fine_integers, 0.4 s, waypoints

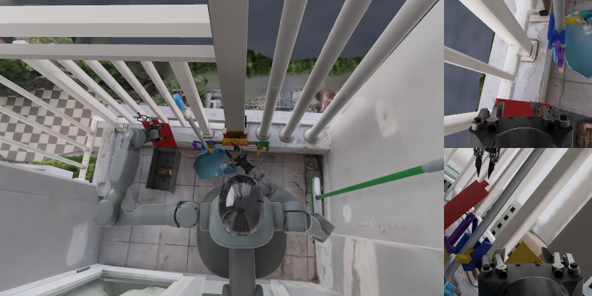R 387 75 414, 74 67 -4, 53 -55 65, 62. L 456 442 467, 42 -20 -89, -91 -18 -39, 45. Camera -11 6 1834, 26 7 -96, 4 -100 -7
38669,7493,41410,-16830,-14857,-21625,6183,45600,44225,46658,-22141,19265,-6963,4450

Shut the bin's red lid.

40460,-809,42094,-20023,-10406,-21564,6180,50461,53833,47947,-19165,21133,-4218,4362
